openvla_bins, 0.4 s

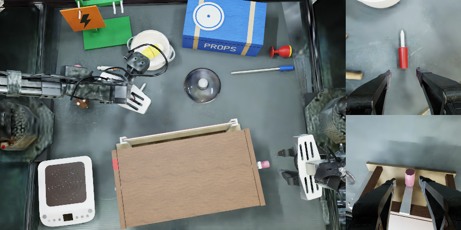R 284 127 837, -28 3 96, 15 99 2, 35. L -122 -53 923, 14 -2 99, 86 50 -11, 38. Camera 949, -1 -21 -98

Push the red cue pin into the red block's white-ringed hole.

129 128 129 129 128 129 139 128 128 128 128 128 128 157
